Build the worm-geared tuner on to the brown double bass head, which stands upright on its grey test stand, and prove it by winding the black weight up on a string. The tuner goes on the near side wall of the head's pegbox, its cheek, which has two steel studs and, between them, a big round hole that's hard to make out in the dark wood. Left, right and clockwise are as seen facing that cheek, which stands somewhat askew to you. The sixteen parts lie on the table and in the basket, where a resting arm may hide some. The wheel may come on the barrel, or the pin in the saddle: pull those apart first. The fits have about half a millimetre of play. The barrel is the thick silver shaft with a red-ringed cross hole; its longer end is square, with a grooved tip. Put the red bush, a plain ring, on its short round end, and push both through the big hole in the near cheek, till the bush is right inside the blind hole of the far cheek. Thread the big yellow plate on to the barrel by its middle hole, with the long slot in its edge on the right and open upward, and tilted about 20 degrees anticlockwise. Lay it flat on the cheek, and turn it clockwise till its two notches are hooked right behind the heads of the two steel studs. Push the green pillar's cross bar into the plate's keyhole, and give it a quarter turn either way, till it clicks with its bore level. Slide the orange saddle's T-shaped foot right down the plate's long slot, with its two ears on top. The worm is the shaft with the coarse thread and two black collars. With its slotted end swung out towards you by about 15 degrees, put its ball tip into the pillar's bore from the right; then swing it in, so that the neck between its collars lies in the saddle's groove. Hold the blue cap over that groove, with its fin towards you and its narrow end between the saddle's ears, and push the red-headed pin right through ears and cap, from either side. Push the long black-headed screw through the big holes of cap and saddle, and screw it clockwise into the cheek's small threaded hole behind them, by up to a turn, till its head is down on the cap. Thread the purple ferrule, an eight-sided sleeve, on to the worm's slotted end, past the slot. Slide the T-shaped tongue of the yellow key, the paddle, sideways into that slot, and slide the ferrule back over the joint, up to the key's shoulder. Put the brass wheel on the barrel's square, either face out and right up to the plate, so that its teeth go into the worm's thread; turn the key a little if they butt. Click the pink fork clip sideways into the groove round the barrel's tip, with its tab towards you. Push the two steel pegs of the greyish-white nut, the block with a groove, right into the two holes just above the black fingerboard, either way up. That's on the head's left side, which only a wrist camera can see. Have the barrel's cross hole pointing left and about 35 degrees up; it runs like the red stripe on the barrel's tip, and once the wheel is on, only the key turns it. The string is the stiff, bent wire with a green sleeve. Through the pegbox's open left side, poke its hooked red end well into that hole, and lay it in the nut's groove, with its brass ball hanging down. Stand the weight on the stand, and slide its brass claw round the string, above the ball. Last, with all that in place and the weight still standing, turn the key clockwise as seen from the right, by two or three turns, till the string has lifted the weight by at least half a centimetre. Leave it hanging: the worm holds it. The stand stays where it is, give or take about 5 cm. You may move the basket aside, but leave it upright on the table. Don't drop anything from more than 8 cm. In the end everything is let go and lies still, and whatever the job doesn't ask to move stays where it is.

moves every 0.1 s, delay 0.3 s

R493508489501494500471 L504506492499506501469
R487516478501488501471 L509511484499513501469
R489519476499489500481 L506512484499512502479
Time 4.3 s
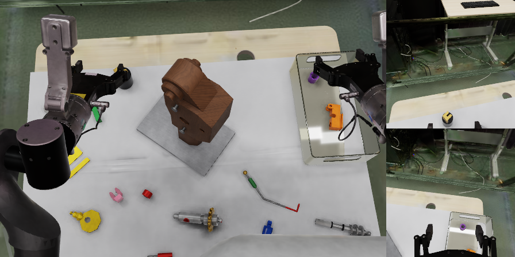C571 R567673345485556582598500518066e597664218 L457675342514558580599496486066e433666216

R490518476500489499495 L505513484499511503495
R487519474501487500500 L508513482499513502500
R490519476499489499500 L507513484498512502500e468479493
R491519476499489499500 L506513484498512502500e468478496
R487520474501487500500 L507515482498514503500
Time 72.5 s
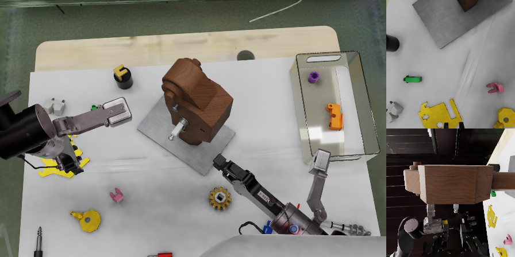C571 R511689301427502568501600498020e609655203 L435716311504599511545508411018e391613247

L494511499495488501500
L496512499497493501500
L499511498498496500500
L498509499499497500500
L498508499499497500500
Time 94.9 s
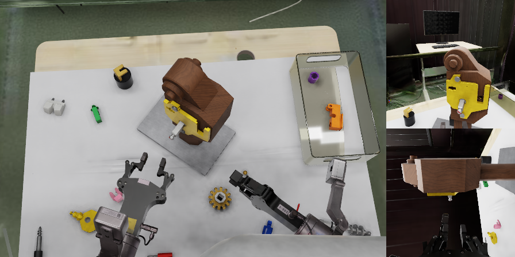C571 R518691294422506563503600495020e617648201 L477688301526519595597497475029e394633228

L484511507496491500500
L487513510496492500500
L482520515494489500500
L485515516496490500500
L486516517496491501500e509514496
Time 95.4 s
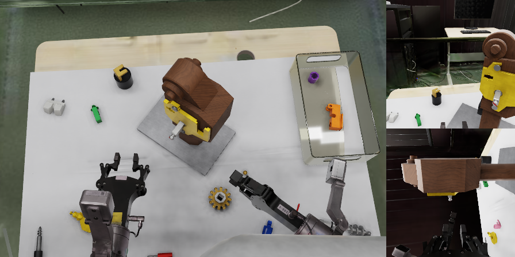C571 R518691294422506563503600495020e617648201 L465697304504531595600495497029e396636225

L485520520495490501500e512517496
L484522519495490500500
L486522520496491500500
L487522523496491500500
L488521523496491500500
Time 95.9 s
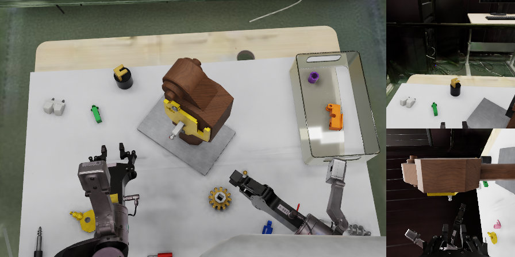C571 R518691294422506563503600495020e617648201 L456707313487540591599497516029e401643226

L489521524497491500500e520520501
L490523524497492500500e522521501
L491524520496492500500
L494513513498495500500
L497509512499497500500
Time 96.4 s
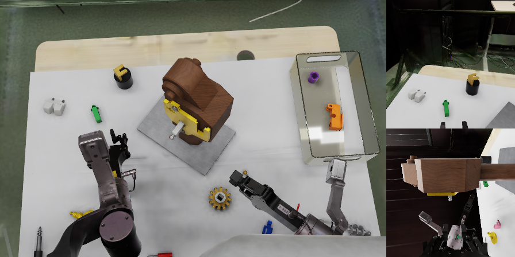C571 R518691294422506563503600495020e617648201 L449719324473546585595498531029e408650229

L496513511
L497512511499498500500e511508500
L497509508e510508498
L498508505
L498507504499499500500
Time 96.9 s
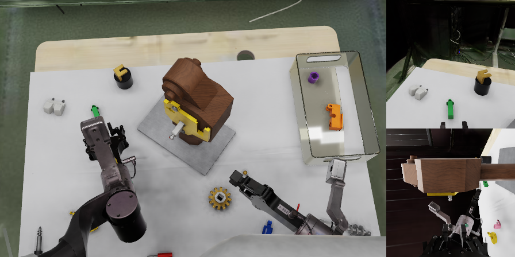C571 R518691294422506563503600495020e617648201 L446726330468549581593500537029e414655231

L499506505
L499505506500498499500
L498505505
L500504505
L500502503
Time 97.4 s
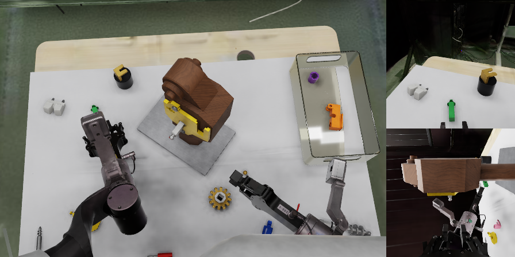C571 R518691294422506563503600495020e617648201 L445730332466550580592500539029e417658232

hold
hold
hold
hold
hold
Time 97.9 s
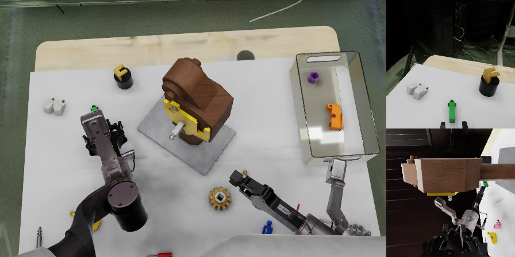C571 R518691294422506563503600495020e617648201 L445731333466550580592500539029e418658233

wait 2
L499501503
L498502505
L497503506
L497503506499500501500
L497503506
L497503507
L498503504
L498502504
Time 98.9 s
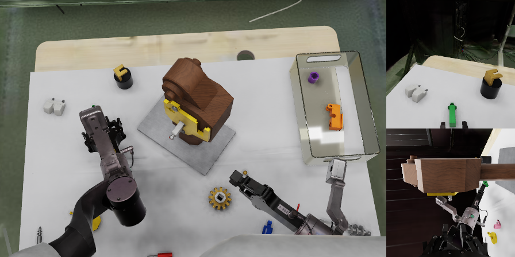C571 R518691294422506563503600495020e617648201 L444733336466550580592501539029e419658234

L498503505
L497503506500501500500
L497503505
L496503505
L496504506
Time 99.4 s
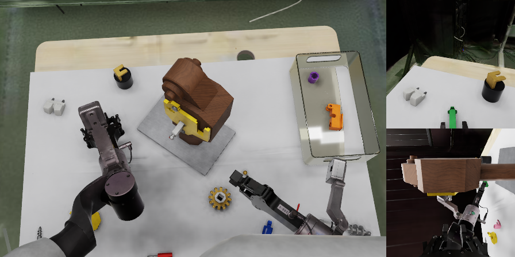C571 R518691294422506563503600495020e617648201 L443734339467550580592500538029e420659235

L498502504
L498502504
L498503505
L498504506
L498504506
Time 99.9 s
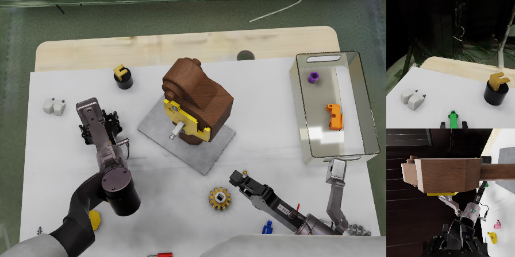C571 R518691294422506563503600495020e617648201 L441736341467550580592501538029e421659237

L498503506
L497503506
L498503504
L499503501
L500503500
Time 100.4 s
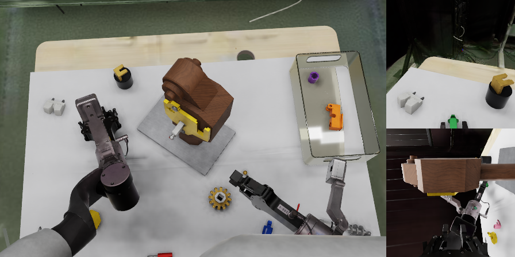C571 R518691294422506563503600495020e617648201 L440737344467550580592501538029e422659238

L500502500
hold
hold
hold
hold
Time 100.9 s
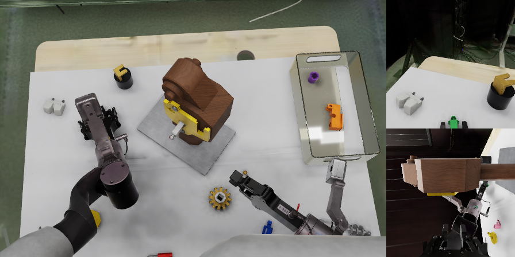C571 R518691294422506563503600495020e617648201 L440738344466550580592501538029e423660239

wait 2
L500501500499500500471
L500501500499500500471
L500500500500500500483
L500500500500500500489
L500500500500500500489
L500500500500500500489
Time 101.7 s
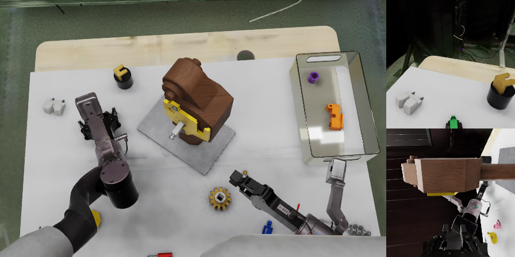C571 R518691294422506563503600495020e617648201 L440739344466550580592501538012e421659238

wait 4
L501488499500501499490
L502475499
L506471496499504492490
L513473492498507485490
L512476490499508484490
L513479490499509484490
L512481489498509484490
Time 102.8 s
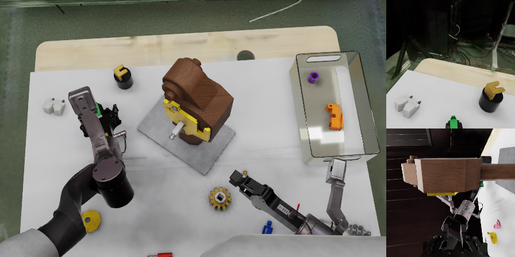C571 R518691294422506563503600495020e617648201 L444728342481556580594487532012e413654235

L512480490498508484490
L512480490498508484490
L513481490498508484490
L512481490498508485490e486484487
L513481489498509484490e488485488
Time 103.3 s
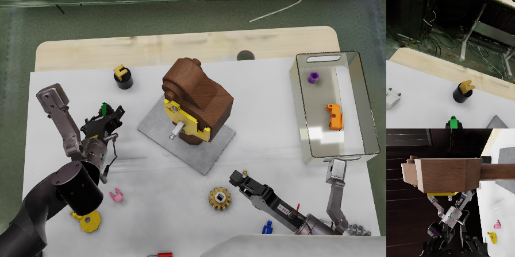C571 R518691294422506563503600495020e617648201 L452719338509560579590461519012e403645229

L512481489498508484490
L511482490498508485490
L513481490498508484490
L512482490498508484490
L511483490498508484490
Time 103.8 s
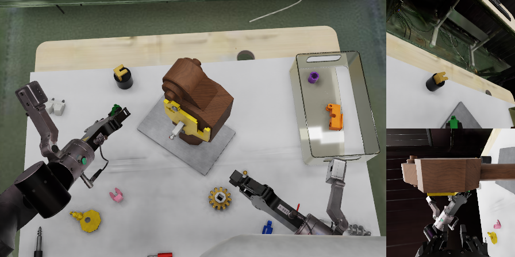C571 R518691294422506563503600495020e617648201 L460710333540555574576435508012e396637224

L510484490498508485490
L510484490498508485490
L511483490497508484490
L512483491497508484490
L512482492498508484490
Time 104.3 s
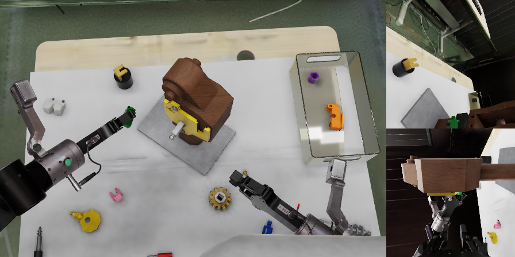C571 R518691294422506563503600495020e617648201 L469699326568539562550413500012e394633224

L513482492498507484490
L513483492498507484490
L514483491498508483490
L513483491498508484490
L513488495498506489490
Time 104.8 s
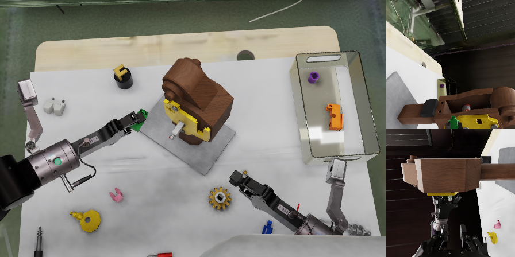C571 R518691294422506563503600495020e617648201 L475690322584519551524403498012e396635225

L512493499499503494490e508512502
L511495500500502496490e507511501
L508497500500502496490
L506497500499502497490
L507497500499501497490
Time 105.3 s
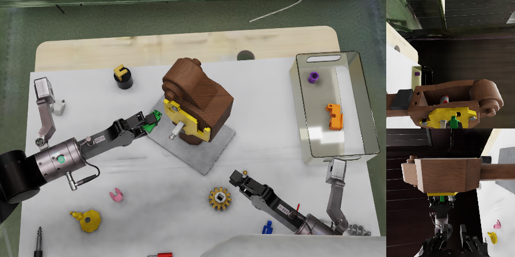C571 R518691294422506563503600495020e617648201 L482684319591503542504400499012e399641227

L507496500500501497490
L507496499500502497490
L504498500
L502500500
hold
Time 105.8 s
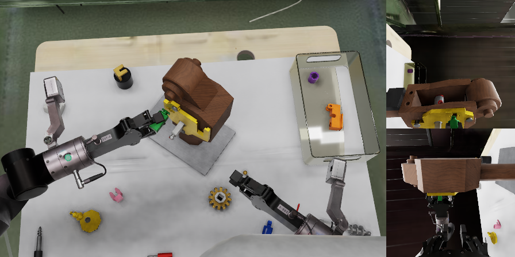C571 R518691294422506563503600495020e617648201 L485682319592499540499400499012e401643228

hold
hold
L502499500499500500490
L503499500
L502498500
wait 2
